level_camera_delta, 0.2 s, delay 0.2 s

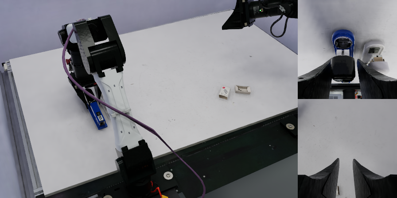R 275 543 989, -84 36 41, 51 27 82, 26. L -195 726 785, 5 100 -8, 90 -1 44, 40. Camera 755, 0 67 74, 100 0 0

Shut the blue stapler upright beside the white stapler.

R500500500500500500501 L502440502519500511507
